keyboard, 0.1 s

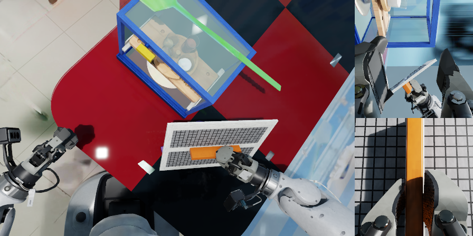R 270 634 -40, -81 37 46, -4 -81 58, 15. L -145 612 20, 66 0 75, 0 -100 0, 41. Camera 846, 22 97 11, 97 -22 0

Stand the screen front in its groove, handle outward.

R> a25 f1 w13 i5 e3 x15 L> x1
